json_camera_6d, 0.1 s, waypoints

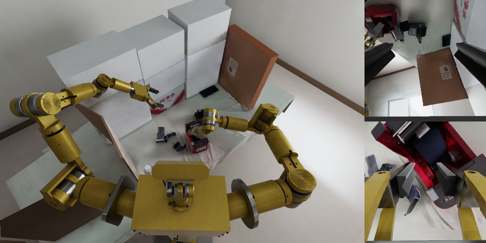R 78 93 1293, -13 16 98, 93 35 7, 34. L -129 -132 1150, 58 14 80, -34 -86 39, 90. Camera 1255, -1 -56 -83
{"right": {"position": [0.078, 0.093, 1.293], "rotation": [0.334, -0.922, 0.197, 0.933, 0.353, 0.070], "gripper": 0.034}, "left": {"position": [-0.129, -0.132, 1.150], "rotation": [-0.741, 0.497, 0.451, -0.336, -0.857, 0.391], "gripper": 0.090}}

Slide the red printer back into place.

{"right": {"position": [0.071, 0.098, 1.294], "rotation": [0.148, -0.974, 0.169, 0.980, 0.168, 0.110], "gripper": 0.036}, "left": {"position": [-0.128, -0.132, 1.150], "rotation": [-0.743, 0.495, 0.450, -0.335, -0.857, 0.391], "gripper": 0.091}}
